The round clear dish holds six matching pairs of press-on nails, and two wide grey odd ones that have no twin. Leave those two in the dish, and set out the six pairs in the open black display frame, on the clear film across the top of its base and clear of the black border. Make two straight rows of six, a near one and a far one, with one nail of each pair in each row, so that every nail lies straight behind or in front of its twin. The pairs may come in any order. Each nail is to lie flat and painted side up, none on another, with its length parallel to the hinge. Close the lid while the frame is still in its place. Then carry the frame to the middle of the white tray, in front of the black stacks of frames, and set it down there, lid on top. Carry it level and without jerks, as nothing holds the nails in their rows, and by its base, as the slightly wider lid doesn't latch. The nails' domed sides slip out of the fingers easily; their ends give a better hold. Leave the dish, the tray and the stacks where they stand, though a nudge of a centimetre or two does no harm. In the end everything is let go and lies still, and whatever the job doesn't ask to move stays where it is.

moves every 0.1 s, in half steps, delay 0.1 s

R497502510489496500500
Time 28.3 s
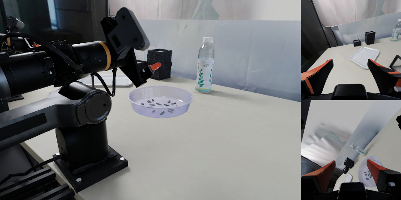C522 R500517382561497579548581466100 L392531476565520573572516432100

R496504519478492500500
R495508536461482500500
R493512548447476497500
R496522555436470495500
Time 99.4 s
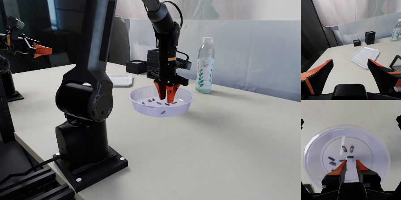C522 R517568423499600501567501426031 L392531476565520574572516432100

R505518518
R506522517
R503520514
R501516508
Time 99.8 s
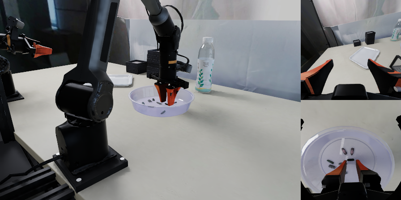C522 R518572424499600500567501426031 L392531476565520574572516432100

R500512506
R498510505
R497510503
R496508501
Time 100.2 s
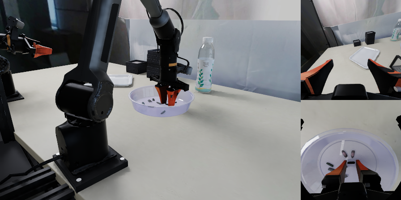C522 R518573425500600501567501426031 L392531476565520574572516432100

R496506500
R496506501
R496506501
R496506500
R496506501
R496506500
R497506499
R497506499
R497500499
R497494499
R497494497
R497492497
R497498497
R497502497
R497504497
R497506497
R497506497
R497506497
R497506497
R497506497
R497506497
R497506497
R497506497
R497506497
R497506497498498501486
R497506497498498501486
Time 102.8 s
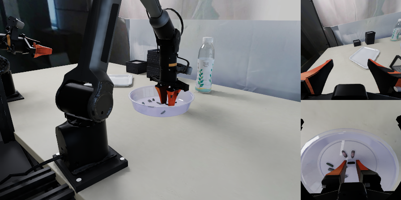C522 R519573425500600501567501426025 L392531476565520574572516432100

R497506497498498501493
R495504498
R495504498
R495506498
R493492498
R490478497
R486448497501486502500
R483420496503470501500
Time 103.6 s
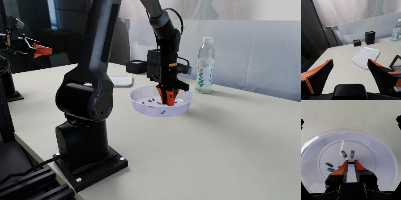C522 R518573425501600501568501426021 L392531476565520574572516432100

R454402496506446500500
R425400499508428499500
R389430500509418501500
R370460496507416502500
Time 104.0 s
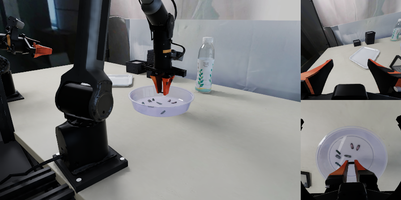C522 R511561426501600505586502449021 L392531476565520574572516432100

R363480495507416502500
R363484499511416500500
R365482505515416501500
R365482507515416501500
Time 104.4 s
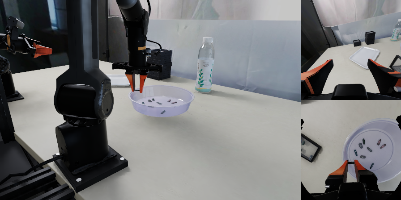C522 R488559424497600506600504494021 L392531476565520574572516432100

R365482507515416501500
R365482507515416501500
R368492512515416501500
R370502518516418502500
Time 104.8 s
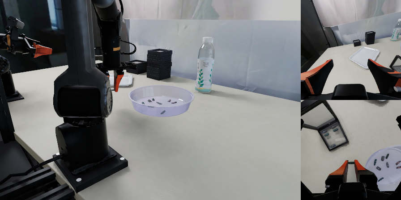C522 R466559425492599510591503541021 L392531476565520574572516432100

R391520529511440502500
R412538534507462502500
R441532536505484502500
R461518532505494502500
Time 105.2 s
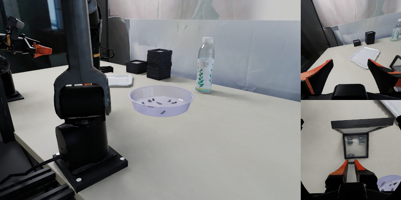C522 R448565428489599510573501568021 L392531476565520574572516432100

R477500524
R485492517
R492486514
R494486511
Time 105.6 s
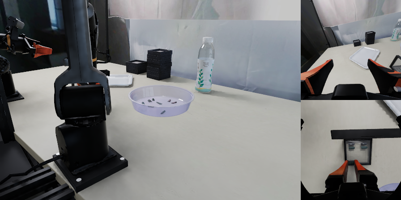C522 R446568430489599511572501570021 L392531476565520574572516432100

R494486511
R494486511
R495488508
R497492503
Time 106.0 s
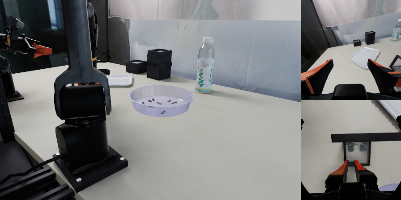C522 R445567431488599512572500569021 L392531476565520574572516432100

R497494499
R499496498
R499496498
R499496498
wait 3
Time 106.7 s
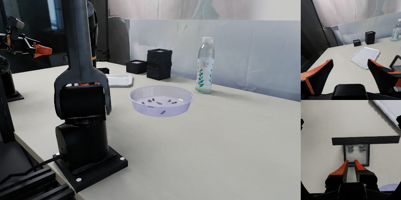C522 R445566432488598513572500569021 L392531476565520574572516432100

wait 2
R494502507496500495500
R487504516490500491500
R481508522484500487500
R483516522480500482500
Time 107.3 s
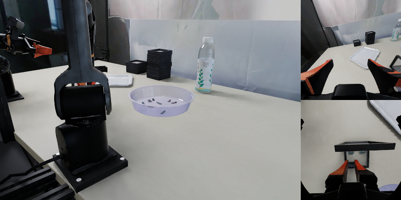C522 R442565435490599510573500569021 L392531476565520574572516432100

R490520512483500483500
R496522506486500486500
R503524501492498490500
R504524499496498495500
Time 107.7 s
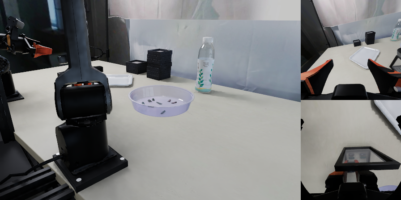C522 R439567437496600504573500569021 L392531476565520574572516432100

R506522498
R506522498
R505524496
R506526498
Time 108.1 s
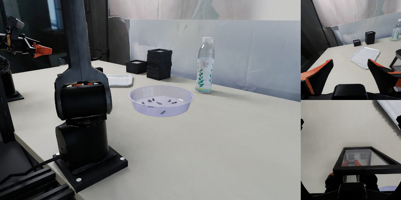C522 R439568436497600503573501569021 L392531476565520574572516432100

R506524498
R506520498
R506518498
R506516498
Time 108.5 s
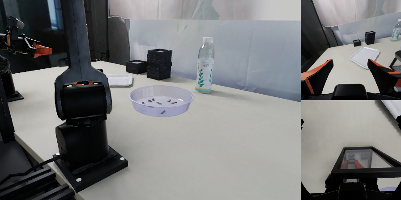C522 R439569436497600502573501569021 L392531476565520574572516432100

R506516498
R504516499
R504512500
R504508500
R503504501
